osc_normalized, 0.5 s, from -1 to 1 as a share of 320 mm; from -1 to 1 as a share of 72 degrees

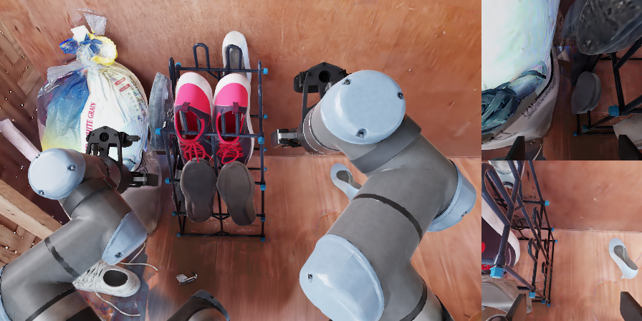R 387 -124 570, 52 -1 -86, 6 -100 4, 88. L 378 272 411, 48 -1 -88, -1 -100 1, 88. Camera -3 0 1065, 56 1 -83, 3 -100 0

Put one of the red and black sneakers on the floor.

[0.069, 0.276, 0.102, 0.049, -0.300, 0.025, -1.00, 0.000, 0.000, 0.000, 0.000, 0.000, 0.000, -1.00]
